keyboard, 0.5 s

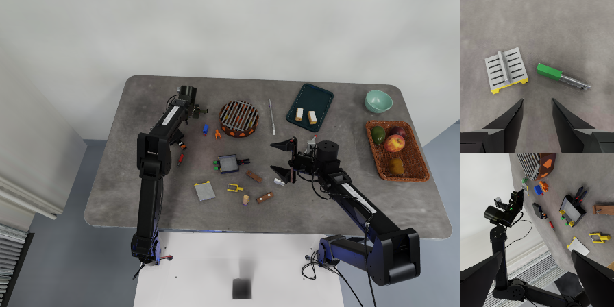R 164 786 432, -81 36 46, 10 86 -49, 87. L -175 924 736, -10 80 60, 99 10 3, 31. Camera 979, 2 87 49, 100 -2 0

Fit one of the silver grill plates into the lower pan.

L> a34 f8 w24 i5 q10 l2 x1
